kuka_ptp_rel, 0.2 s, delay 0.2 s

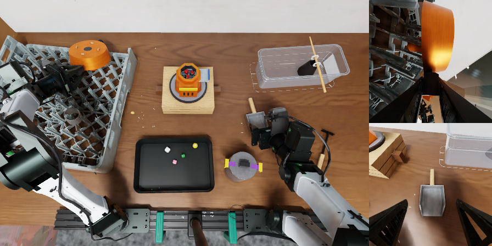R joints -2 70 17 14 -12 -9, 313 -236 69, 77 16 -62, 20 -98 0, 89. L joints 34 121 84 -14 64 -54, 483 401 139, 74 -58 -35, 39 -6 92, 24. Camera 64 35 789, 33 1 -94, 1 -100 0

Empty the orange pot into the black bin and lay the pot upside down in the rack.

R: GRIP(89.9)
L: PTP_REL {A1 0.00, A2 0.20, A3 0.67, A4 -1.10, A5 -0.38, A6 0.01}
L: GRIP(0.0)
